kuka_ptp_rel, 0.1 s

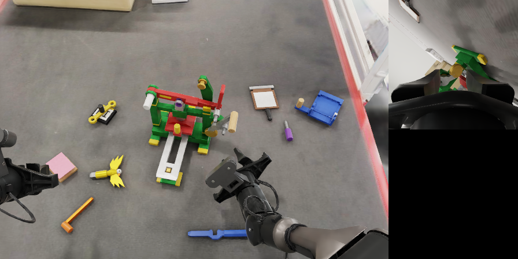R joints 33 109 -39 28 -43 -56, 412 -117 85, 89 16 -42, -41 66 -63, 38. L joints 0 64 -57 -5 50 1, 294 289 244, 65 -5 -76, 1 100 -6, 42. Camera 22 -23 795, 56 0 -83, 1 -100 0

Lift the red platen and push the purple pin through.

R: PTP_REL {A1 -2.04, A2 0.37, A3 -1.05, A4 -1.35, A5 2.14, A6 3.28}
R: GRIP(36.7)
L: PTP_REL {A1 0.26, A2 -0.72, A3 0.56, A4 -0.04, A5 -0.10, A6 0.14}
L: GRIP(41.7)
